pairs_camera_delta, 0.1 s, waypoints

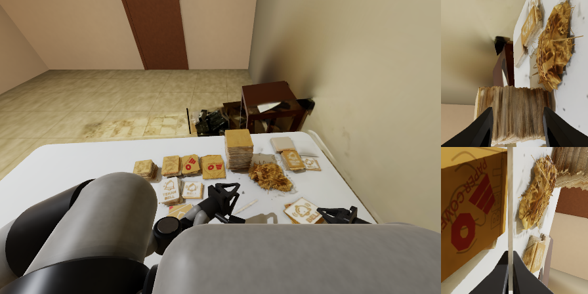R 351 225 545, -56 -16 81, -30 -87 -38, 2. L 51 142 509, 75 -31 58, 0 88 47, 39. Base. Camera 603, 0 -69 -72

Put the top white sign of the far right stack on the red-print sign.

R: position x=+1 y=+1 z=+0 rotation rx=+0.5 ry=+0.0 rz=-0.3 grip=+50 | L: position x=+0 y=-1 z=+0 rotation rx=-0.5 ry=+0.0 rz=+0.2 grip=+1 | base forward=+0 left=+0 turn_left=+0.0
